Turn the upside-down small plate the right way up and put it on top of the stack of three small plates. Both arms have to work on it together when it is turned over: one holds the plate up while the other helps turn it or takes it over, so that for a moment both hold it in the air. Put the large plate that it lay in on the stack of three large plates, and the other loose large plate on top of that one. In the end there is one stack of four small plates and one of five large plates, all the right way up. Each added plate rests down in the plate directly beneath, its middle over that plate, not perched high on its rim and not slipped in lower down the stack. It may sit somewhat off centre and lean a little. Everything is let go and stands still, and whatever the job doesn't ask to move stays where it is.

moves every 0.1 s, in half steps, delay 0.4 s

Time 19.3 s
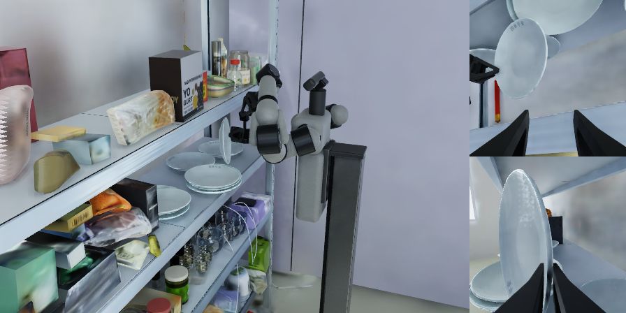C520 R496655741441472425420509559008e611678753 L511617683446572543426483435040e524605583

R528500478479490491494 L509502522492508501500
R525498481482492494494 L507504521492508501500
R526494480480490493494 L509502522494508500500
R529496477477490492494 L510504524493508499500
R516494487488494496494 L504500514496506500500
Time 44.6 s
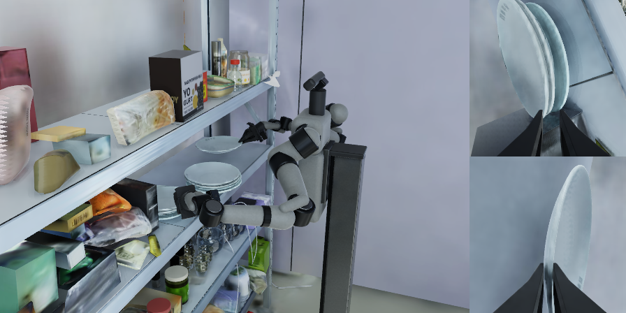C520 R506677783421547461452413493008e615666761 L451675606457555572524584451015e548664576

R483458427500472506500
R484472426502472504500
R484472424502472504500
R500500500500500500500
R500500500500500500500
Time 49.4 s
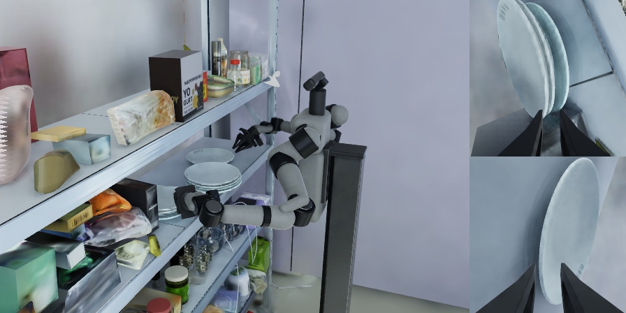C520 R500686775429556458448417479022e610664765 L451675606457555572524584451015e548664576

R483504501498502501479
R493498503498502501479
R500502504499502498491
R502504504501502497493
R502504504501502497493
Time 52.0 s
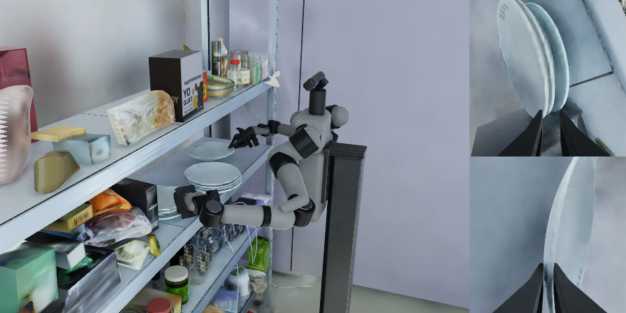C520 R494681773423546455457411483008e607666764 L451675606458555572524584451015e548664576

R498450496
R499458492
R500468478500494496493
R498474470500490496493
R494482450503484497493
R493486436501478497493
R493490425501474497493
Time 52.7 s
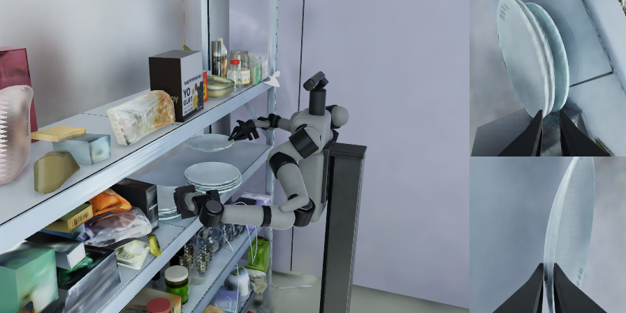C520 R494670772423544454459410483008e608663766 L451675606458555572524584451015e548664576

R495492426501474497493
R494490424502474499493
R495490426502476499493
R494492424504476498493
R495496426504474498493
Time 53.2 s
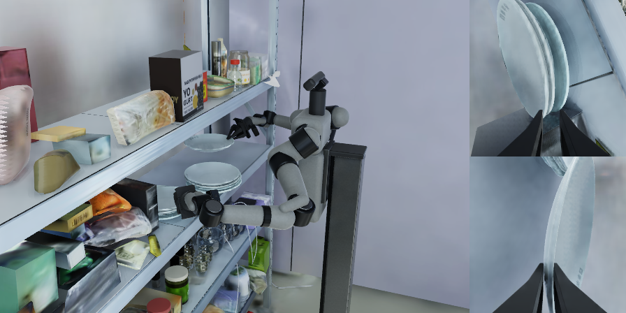C520 R493666759431545443461411477008e605659769 L451675606458555572524584451015e548664576

R495498426504474498493
R493498427502474499493
R493500427503474501493
R492498428503474501493
R492502434503478501493
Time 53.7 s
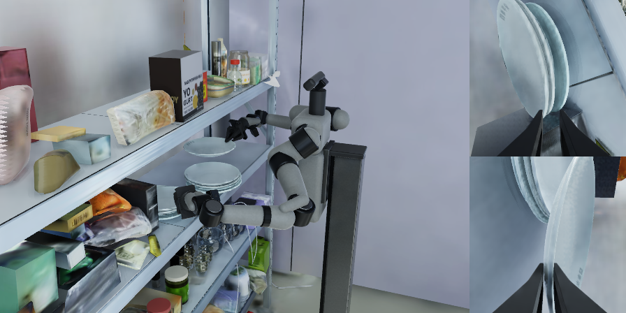C520 R491664741445545430466411470008e599656772 L451675606458555572524584451015e548664576

R493502447503482501493
R497504456502484499493
R497504473502490499493
R497506477502492499493
R499508477502492499493
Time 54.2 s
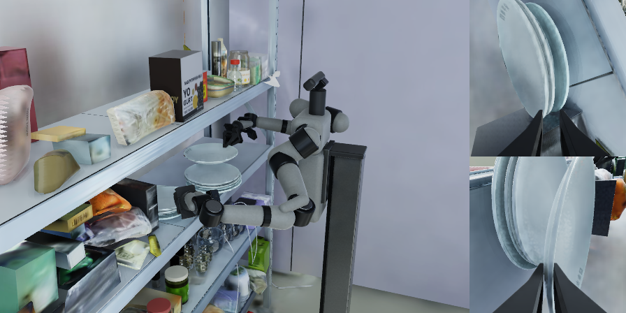C520 R489664722462545419474411463008e588656771 L451675606458555572524584451015e548664576

R500510474502490499493
R502506478502492499493
R500506480502494499493
R499508483504494498493
R499510481501494497493
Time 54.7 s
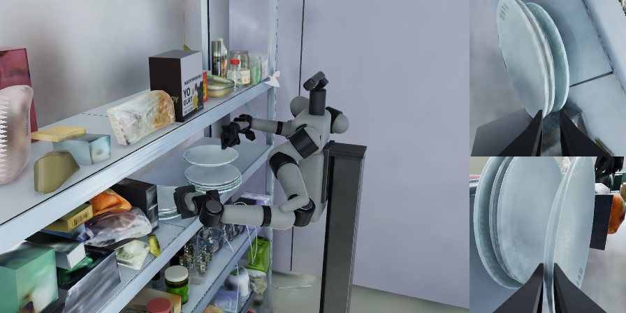C520 R489663716468545416478411461008e583657770 L451675606458555572524584451015e548664576

R501510482502494499493e487512490
R501508487
R501506493
R503508497
R503508497
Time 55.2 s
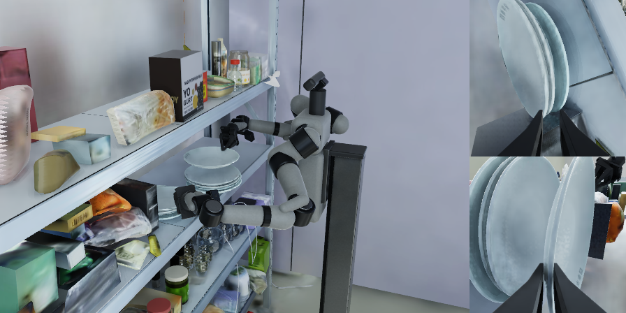C520 R488664712472545415479411459008e580658769 L451675606458555572524584451015e548664576

R503508497
R504508498
R503506497
R501504497
hold
hold
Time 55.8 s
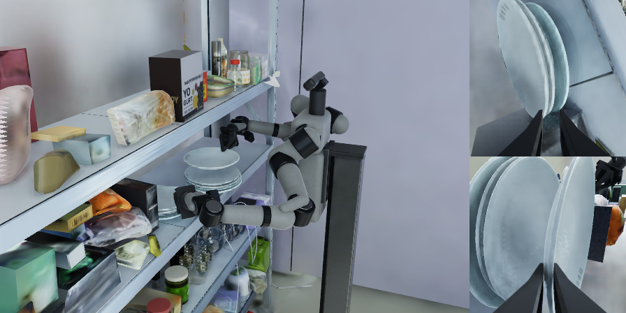C520 R488664712472545415479411459008e579659769 L451675606458555572524584451015e548664576

hold
R500526500501498497493
R500550500503498497493
R498556501
R498546501500500496493
R500530500
R498522501
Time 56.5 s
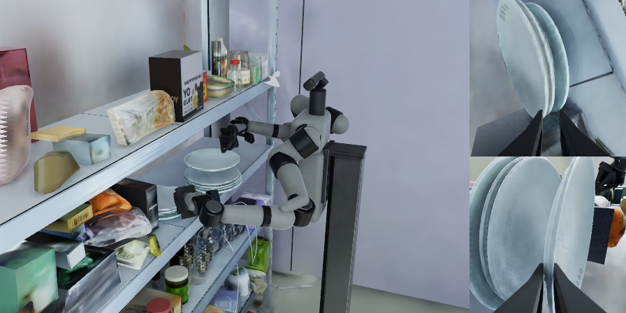C520 R488668712473547416480412457008e579660768 L451675606458555572524584451015e548664576

R499514503500500500514
R499504503498502501507
R498502505500502500505
R498506505
R500508504
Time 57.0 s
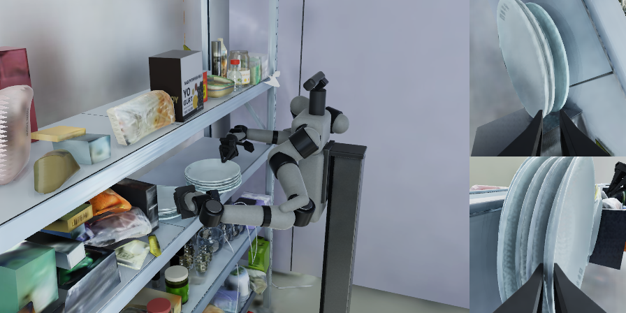C520 R488676711475548416478413457009e578664765 L451675606458555572524584451015e548664576

R500508504
R500506504
R503502512
R504498520
R508492536
R511486543
R508488536
R506492526
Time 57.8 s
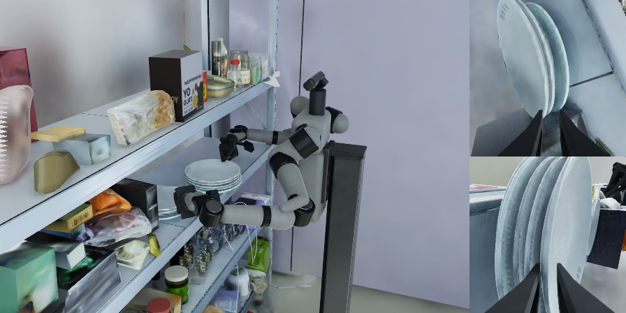C520 R489676712475547416478412457015e578664766 L451675606458555572524584451015e548664576

R507492523
R508492525
R507492521
R505494517
R505494517
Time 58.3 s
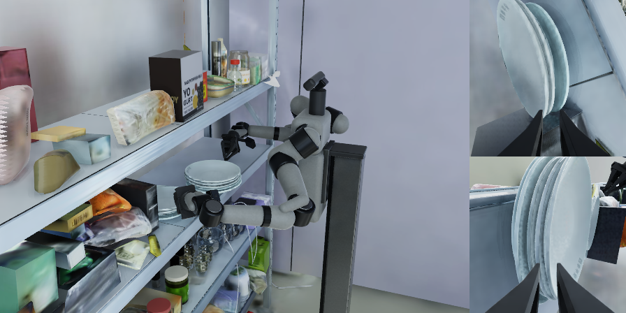C520 R491674719475547416478412457014e580660768 L451675606458555572524584451015e548664576

R503494518
R503494518
R502496510
R502496506
R502498504
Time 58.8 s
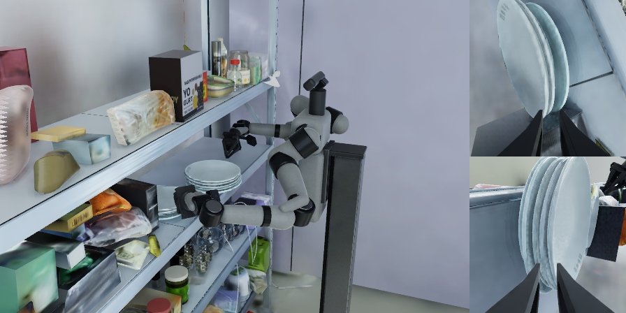C520 R492672723475547416478412457014e581657770 L451675606458555572524584451015e548664576

R502498504
R501498502
hold
hold
hold
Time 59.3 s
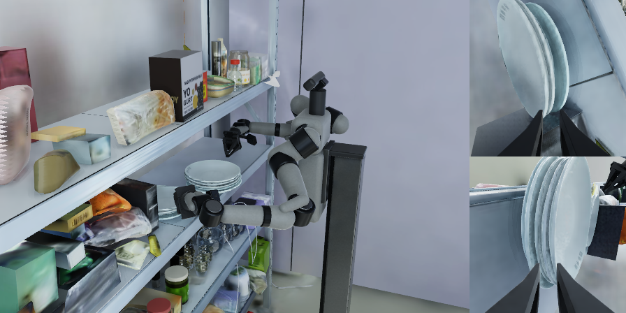C520 R492672724475548416478412457014e581657770 L451675606458555572524584451015e548664576

hold
hold
hold
hold
hold
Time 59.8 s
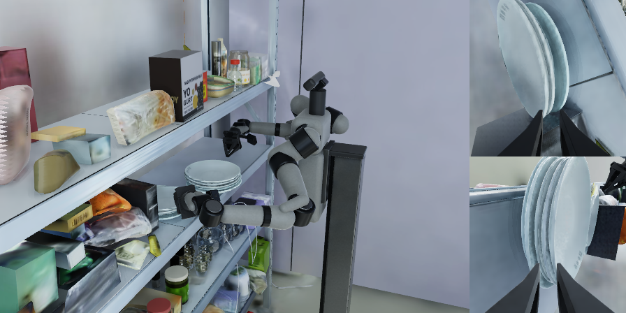C520 R492672724475547416478412457014e581656770 L451675606458555572524584451015e548664576

hold
hold
hold
hold
hold
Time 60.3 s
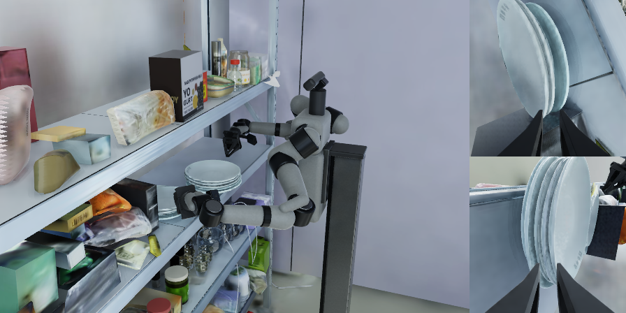C520 R492672724475547416478412457014e581656770 L451675606458555572524584451015e548664576

done
